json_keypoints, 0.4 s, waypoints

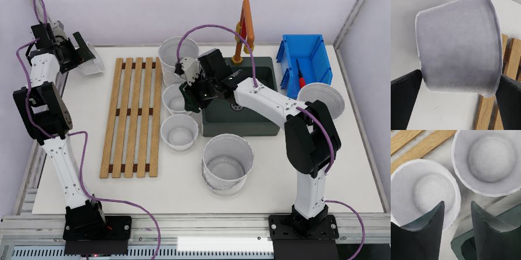R 368 32 138, 29 67 -68, 85 -51 -14, 30. L 600 432 95, 75 -10 -65, 20 -91 36, 77. Camera -171 1 943, 48 1 -88, 0 -100 -1
{"right": {"points": [332.2, -48.8, 219.1, 346.4, 44.7, 141.2, 388.7, 19.4, 134.5]}, "left": {"points": [509.3, 443.3, 173.7, 609.4, 387.8, 113.2, 589.9, 476.0, 77.8]}}

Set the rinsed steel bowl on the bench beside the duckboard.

{"right": {"points": [329.0, -52.5, 211.7, 339.0, 39.3, 131.0, 381.0, 13.1, 122.2]}, "left": {"points": [514.8, 449.5, 158.9, 612.9, 415.4, 92.5, 600.8, 466.3, 72.2]}}
